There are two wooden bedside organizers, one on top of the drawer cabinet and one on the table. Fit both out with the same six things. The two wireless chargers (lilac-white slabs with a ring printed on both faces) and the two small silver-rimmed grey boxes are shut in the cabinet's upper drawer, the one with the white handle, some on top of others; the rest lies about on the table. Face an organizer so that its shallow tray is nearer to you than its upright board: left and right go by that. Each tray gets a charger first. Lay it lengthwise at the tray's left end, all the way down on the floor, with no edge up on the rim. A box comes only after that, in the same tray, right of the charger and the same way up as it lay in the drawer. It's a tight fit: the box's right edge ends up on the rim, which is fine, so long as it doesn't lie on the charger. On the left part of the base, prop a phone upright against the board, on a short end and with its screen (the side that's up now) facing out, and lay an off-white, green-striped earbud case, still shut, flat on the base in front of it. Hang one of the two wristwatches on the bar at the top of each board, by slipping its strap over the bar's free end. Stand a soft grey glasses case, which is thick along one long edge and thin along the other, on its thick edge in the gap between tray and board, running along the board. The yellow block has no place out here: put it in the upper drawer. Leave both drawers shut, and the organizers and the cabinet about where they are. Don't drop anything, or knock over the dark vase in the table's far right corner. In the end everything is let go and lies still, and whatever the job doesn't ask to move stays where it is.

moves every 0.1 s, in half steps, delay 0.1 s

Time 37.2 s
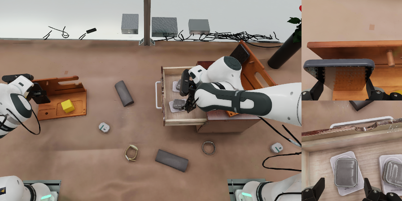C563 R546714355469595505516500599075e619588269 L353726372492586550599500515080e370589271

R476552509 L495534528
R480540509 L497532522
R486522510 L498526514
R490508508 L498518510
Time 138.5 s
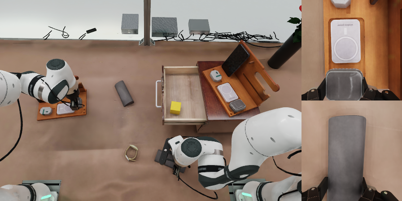C563 R540755286500600500533500594063e604594274 L403742365489599499486500599063e384596283

R504504498
R504504498
R504504498
R504504498
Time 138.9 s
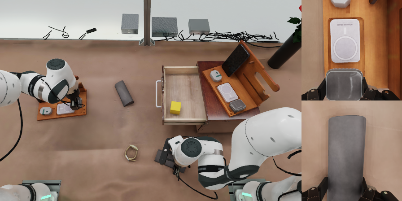C563 R540755286500600500533500594063e604594274 L403742365489599499486500599063e384596283

R504504498
R504504498
R504496498 L500512500498498502490
R504486498 L500526500498496506490
R496458502498504500490 L500530500498496506490
R490428506498510502490 L500530502500496506490
R488416512498510502490 L500522504
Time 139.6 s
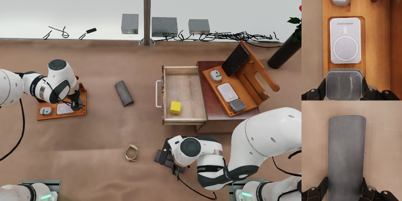C563 R539754285500600498535501594063e604594274 L403745365489599497485501599063e384597285

R483402527502514504490 L500512504
R483394537504520504490
R477392541504526506490
R485412536504520504490 L500496502
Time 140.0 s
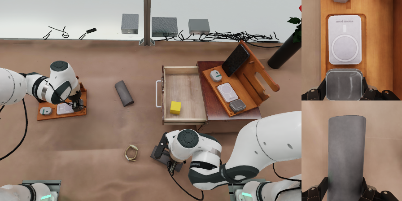C563 R534744288497600495544506590063e609591269 L403747365489599497484502599063e385598287

R485414536504522506490 L500496500
R481414537500524506490 L498496500
R475408541500528508490 L496496500
R483418535500522506490 L494498500
